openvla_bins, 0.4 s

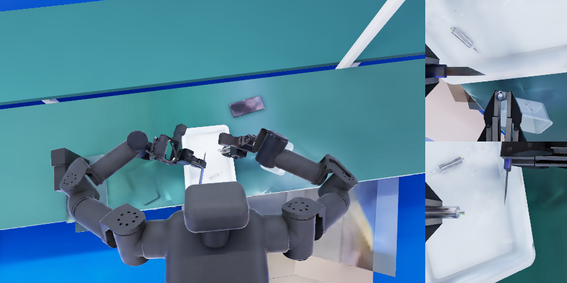R 59 46 1211, -52 20 83, 10 -95 30, 13. L -48 102 1167, 73 38 57, 66 -16 -73, 15. Camera 1298, -1 -30 -95

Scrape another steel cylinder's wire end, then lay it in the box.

176 128 128 126 147 106 0 115 123 126 129 127 126 0
